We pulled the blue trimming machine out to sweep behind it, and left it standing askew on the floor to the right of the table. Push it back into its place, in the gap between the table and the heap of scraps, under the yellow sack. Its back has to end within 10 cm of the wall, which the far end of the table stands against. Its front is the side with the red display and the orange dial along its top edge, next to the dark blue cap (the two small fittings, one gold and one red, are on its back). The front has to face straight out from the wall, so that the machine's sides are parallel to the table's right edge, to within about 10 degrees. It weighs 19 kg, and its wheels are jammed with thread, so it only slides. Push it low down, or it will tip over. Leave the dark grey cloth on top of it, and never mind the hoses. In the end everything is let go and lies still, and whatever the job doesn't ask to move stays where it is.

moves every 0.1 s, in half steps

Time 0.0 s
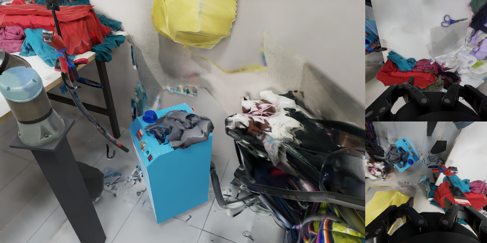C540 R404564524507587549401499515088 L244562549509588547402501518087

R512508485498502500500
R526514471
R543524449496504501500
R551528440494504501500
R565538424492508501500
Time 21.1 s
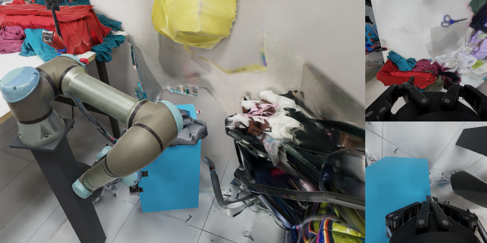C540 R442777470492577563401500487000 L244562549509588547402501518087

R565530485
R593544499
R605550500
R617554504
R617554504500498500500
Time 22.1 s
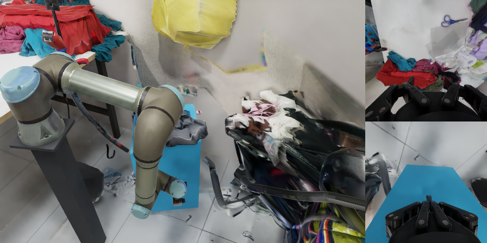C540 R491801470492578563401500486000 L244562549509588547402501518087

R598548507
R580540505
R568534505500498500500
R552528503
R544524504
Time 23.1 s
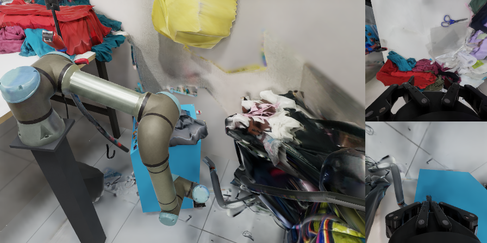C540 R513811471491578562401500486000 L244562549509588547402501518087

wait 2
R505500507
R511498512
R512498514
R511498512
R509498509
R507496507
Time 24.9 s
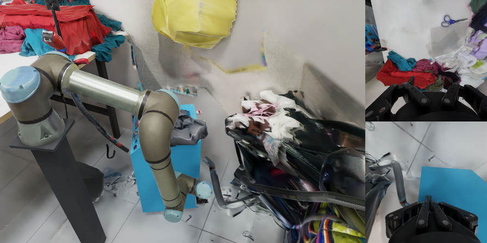C540 R516810475491578563401500486000 L244562549509588547402501518087

R510492501
R508492503
R508494503
R507494505
R507492505
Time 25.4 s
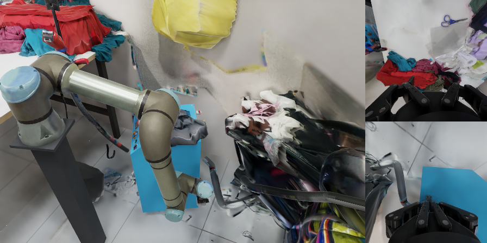C540 R517809475491578562401500486000 L244562549509588547402501518087

R507492507
R507492509
R507492509
R507490509
R507490509
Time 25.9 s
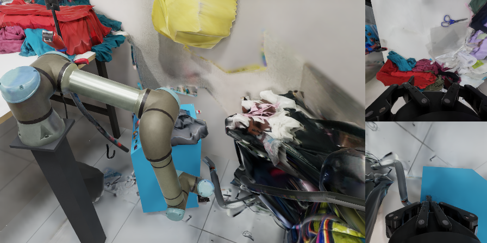C540 R518808476491578562401500486000 L244562549509588547402501518087

R507490509
R507492509
R507492509
R507492509
R507490509
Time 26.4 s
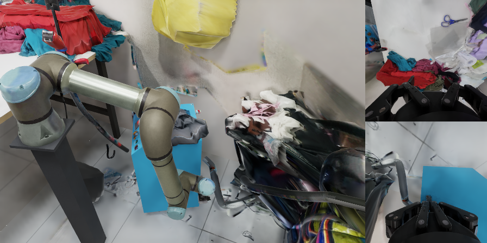C540 R519807477491578562401500486000 L244562549509588547402501518087

R507490509
R507490509
R507490511
R509490511
R509490511
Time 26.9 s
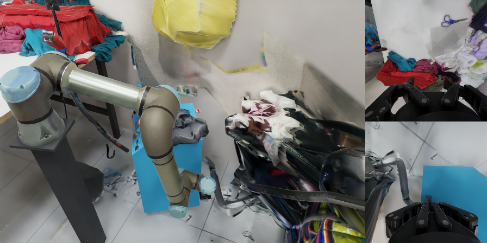C540 R520806478491578562401500486000 L244562549509588547402501518087

R509490511
R510488514
R510488514500498500500
R510490514
R510490514
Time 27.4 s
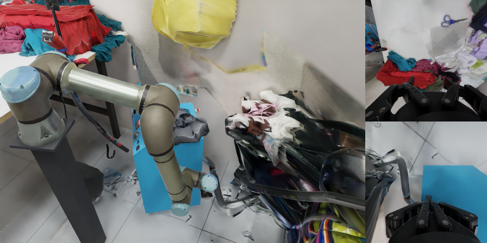C540 R522805480490578562401500485000 L244562549509588547402501518087

R510490514
R510488514
R510490514
R510490514500498500500
R510490514
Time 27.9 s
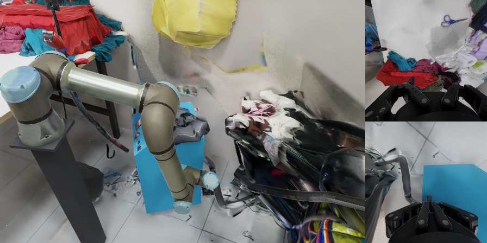C540 R524803482490578562401499485000 L244562549509588547402501518087

R510488514
R510488515
R510488515502498498500
R510490515
R510490514
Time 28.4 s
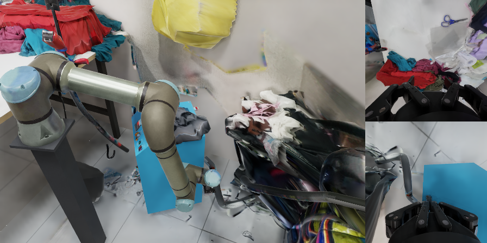C540 R525802484490578562401500484000 L244562549509588547402501518087

R510490515
R508490513
R510488515500498500500
R508488515
R510488515
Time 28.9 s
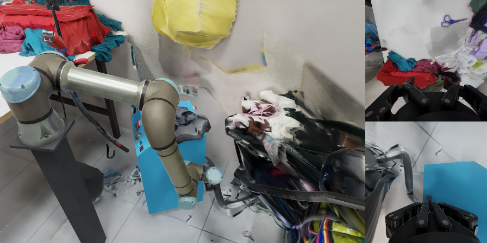C540 R527800486489578562401500483000 L244562549509588547402501518087

R508490515
R508490515502498500500
R508490515
R508490515
R510488515500498500500
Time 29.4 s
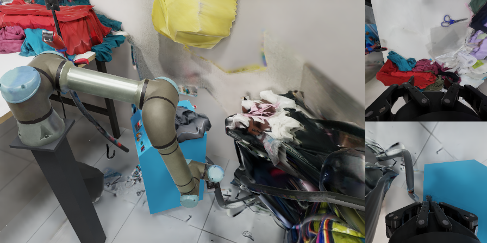C540 R528799488489578562402500482000 L244562549509588547402501518087

R510488515
R508488515
R508490515500498500500
R508490515
R508490517
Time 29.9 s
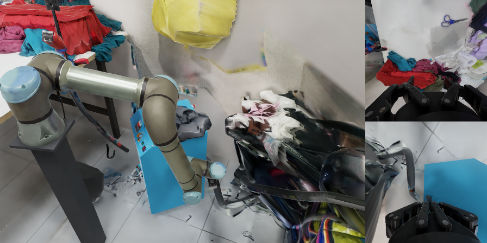C540 R530798491488578561402499481000 L244562549509588547402501518087

R506490515502498498500
R508490515
R508490515
R508490517500498500500
R506488517
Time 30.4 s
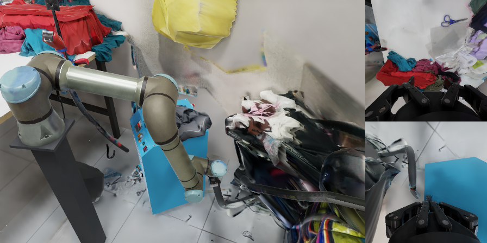C540 R531796493488578561402500480000 L244562549509588547402501518087

R506488517
R506490515502498500500
R506490517
R506490517502496500500
R504490517
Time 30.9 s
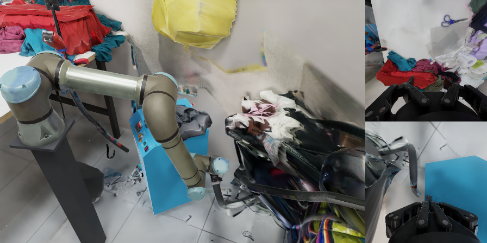C540 R532795495487578561402500479000 L244562549509588547402501518087

R504490517
R506490517
R506490517500498500500
R506490517
R504492513
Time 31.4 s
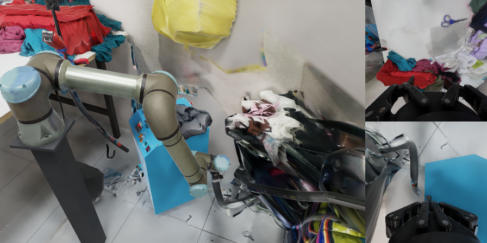C540 R533794498486578561402500478000 L244562549509588547402501518087

R503494508
R501496506
R501496504
R501496504
R501496504
R501496504
R501496504
R501496504
R501496504
R501496504
R501496504
R501496504
R501494506500498500500
R503492508
R503492510
R504492513502496500500
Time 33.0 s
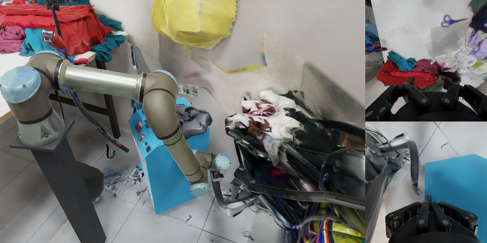C540 R534793498485578561403500477000 L244562549509588547402501518087

R504490513
R504490513
R500490514500498500500
R502490514
R502490516500496500500
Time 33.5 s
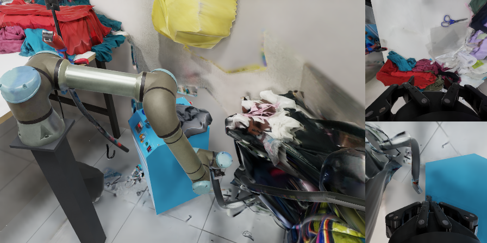C540 R535792500484578561403500475000 L244562549509588547402501518087

R502492514
R504490517500496500500
R504490517
R504490517502496500500
R504490517
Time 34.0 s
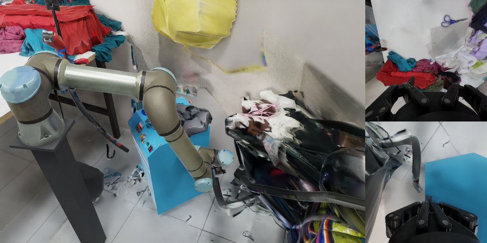C540 R535790502483578560404500473000 L244562549509588547402501518087

R504490517502496500500
R502490516
R504490519500496500500
R504490517
R504490517500496500500
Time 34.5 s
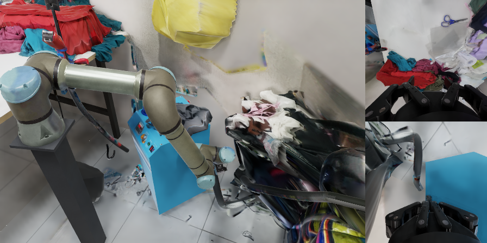C540 R536789505482578560404500471000 L244562549509588547402501518087

R502490516
R502490516500496500500
R504490517
R504490517500496500500
R504490517
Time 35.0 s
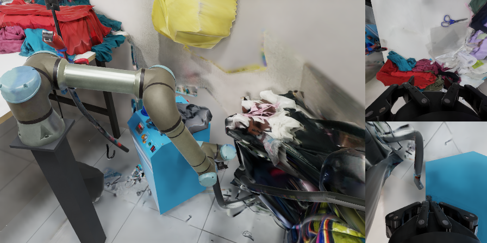C540 R537788507480578559405499469000 L244562549509588547402501518087

R502488518502496500500
R502490516
R504490519
R504490519500496500500
R502490518
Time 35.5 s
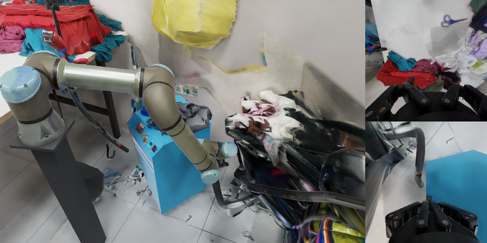C540 R538786510479578559405500467000 L244562549509588547402501518087

R500490516
R502490516
R502490516502496500500
R502490518
R502490516
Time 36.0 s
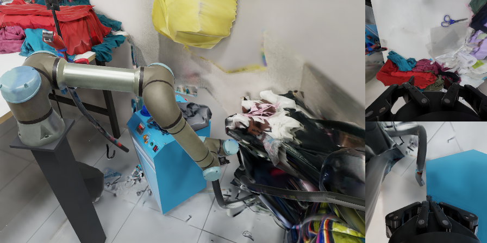C540 R538785512478578559406500465000 L244562549509588547402501518087

R500492518
R500490518500498500500
R500490518
R502490518500496500500
R502490516
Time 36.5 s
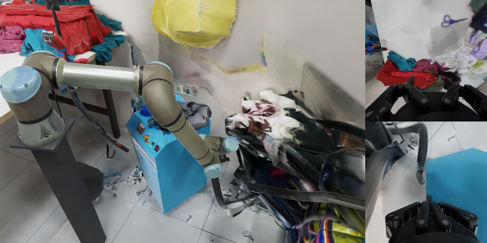C540 R539783515477578558407500464000 L244562549509588547402501518087

R502490518
R498492516
R500490518500496500500
R500490518
R500490518
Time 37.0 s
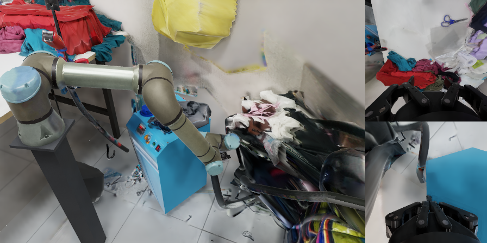C540 R539782517476578558407500463000 L244562549509588547402501518087

R500490518
R502490516
R502490518502498500500
R502490518
R500490514
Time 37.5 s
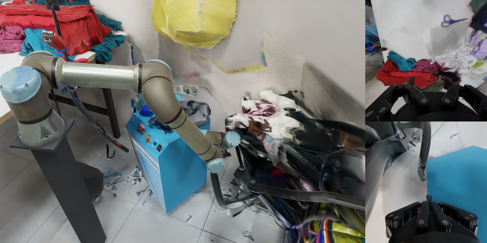C540 R540781520476578558407500462000 L244562549509588547402501518087

R497490510
R497492508
R497494506
R499498506
R499498506
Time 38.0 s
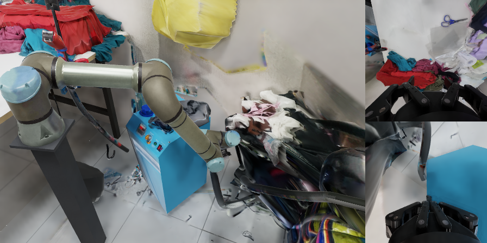C540 R540780520476578558408500462000 L244562549509588547402501518087

R499498506
R495500503
R495500503
R495500503
R495498503
R495498503
R495500503
R497500504
R497500504
R502504488
R506508471
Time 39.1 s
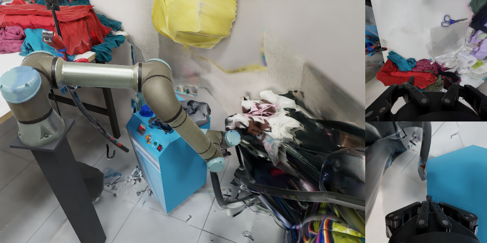C540 R540780519476578558408500462000 L244562549509588547402501518087

R486524452
R463536445498500500500
R434554438
R425558431496500497500
R417562426
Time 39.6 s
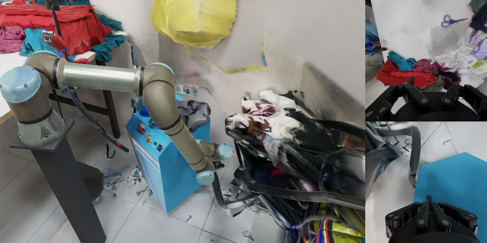C540 R528790506476578557408500462000 L244562549509588547402501518087

R411566425496502497500
R413568426496502499500
R413568426494502499500
R413566426
R411566425496502497500
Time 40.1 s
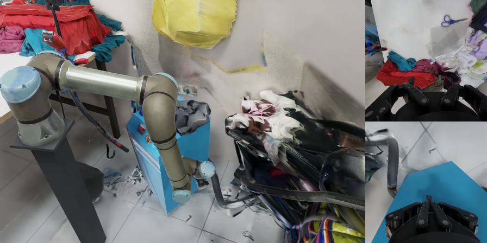C540 R508805489478580555407500463000 L244562549509588547402501518087

R417562430
R422560435
R437550447498500500500
R446542454
R458532464
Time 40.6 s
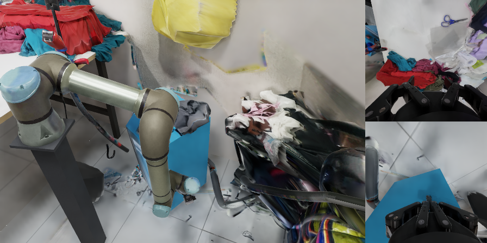C540 R493817476479581554407500463000 L244562549509588547402501518087

R464526469
R473520476
R476518481498500500500
R487510488
R493504495
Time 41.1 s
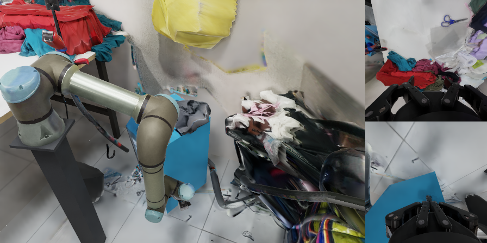C540 R487821472479582553407500463000 L244562549509588547402501518087

hold
hold
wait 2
R494498499
R486498498
R484496500
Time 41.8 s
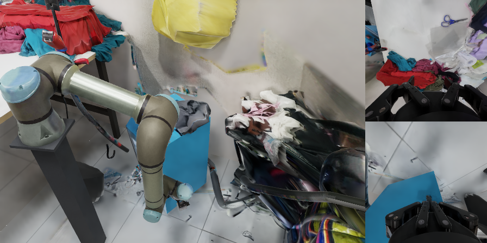C540 R485821472479582553407500463000 L244562549509588547402501518087

R488496498
R492496499
R494496499
R494496499
R494496501
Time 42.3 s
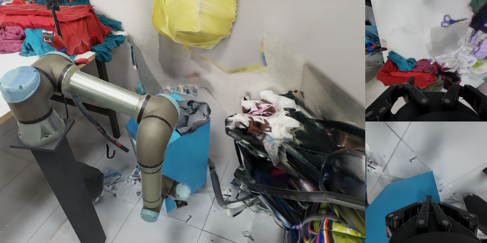C540 R483820472479582553407500463000 L244562549509588547402501518087

R494496501
R494496503
R492496503
R490498503
R489498505
